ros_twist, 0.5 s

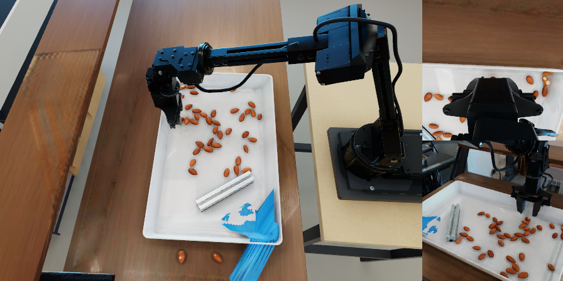R 408 -68 40, 0 -1 -100, 4 -100 1, 29. Camera 320 241 541, 2 -44 -90, -100 -4 0

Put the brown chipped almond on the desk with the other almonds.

twist: {linear: {x: 0.000, y: -0.004, z: -0.012}, angular: {x: 0.00, y: 0.01, z: -0.05}}
gripper: {position: 0.030}
